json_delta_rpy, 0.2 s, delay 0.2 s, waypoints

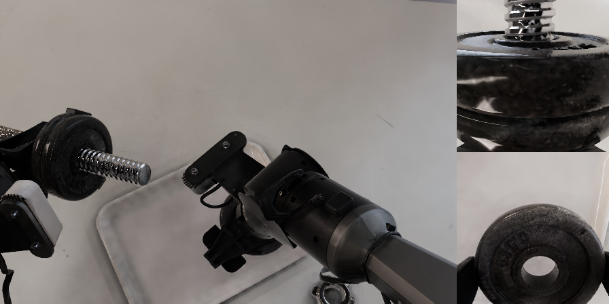R 320 -30 59, 25 7 -97, 72 -69 13, 93. L 346 216 165, 91 -33 -23, -30 -19 -93, 23. Camera 92 -18 647, 48 5 -88, 11 -99 0

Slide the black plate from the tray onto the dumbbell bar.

{"right": {"position": {"x": -8.8, "y": 3.4, "z": 42.9}, "rotation": {"roll": 12.4, "pitch": -18.4, "yaw": 5.8}, "grip": 0.70}, "left": {"position": {"x": 1.0, "y": -2.0, "z": 8.6}, "rotation": {"roll": -1.2, "pitch": -2.5, "yaw": -0.2}, "grip": 0.00}}
